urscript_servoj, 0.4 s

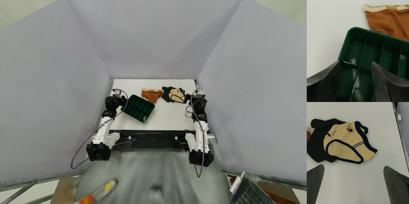R joints -10 44 44 -17 -8 -1, 297 -337 268, 96 -4 -28, -4 -100 -1, 91. L joints 2 52 39 -9 16 0, 316 268 221, 91 -25 -34, -23 -97 10, 49. Camera -164 -13 964, 52 1 -86, 0 -100 -1
servoj([-0.1750, 0.7699, 0.7662, -0.3039, -0.1373, -0.0198]) # right
rq_move(0) # right
servoj([0.0399, 0.9026, 0.6767, -0.1617, 0.2777, -0.0066]) # left
rq_move(118) # left

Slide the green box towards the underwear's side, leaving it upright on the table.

servoj([-0.4469, 0.4106, 0.6072, -0.3763, 0.1112, -0.0450]) # right
servoj([-0.1455, 1.0340, 0.9793, -0.6839, 0.2099, 0.1540]) # left
rq_move(138) # left
